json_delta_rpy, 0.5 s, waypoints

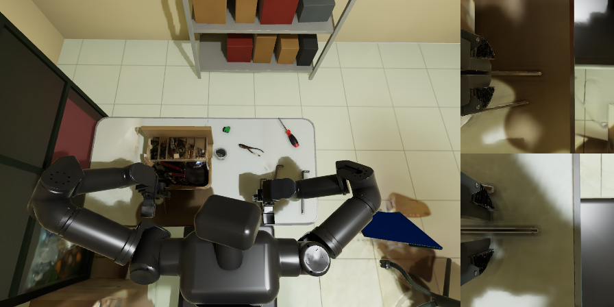R 226 -166 15, 0 -1 -100, 0 100 -1, 24. L 224 323 76, -9 -1 -100, -2 100 0, 5. Camera 70 6 1223, 32 -1 -95, 1 -100 1

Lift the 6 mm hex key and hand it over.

{"right": {"position": {"x": 1.2, "y": 1.1, "z": 0.2}, "rotation": {"roll": 0.3, "pitch": -0.4, "yaw": 0.1}, "grip": 0.00}, "left": {"position": {"x": 0.9, "y": -0.2, "z": -0.9}, "grip": 0.21}}
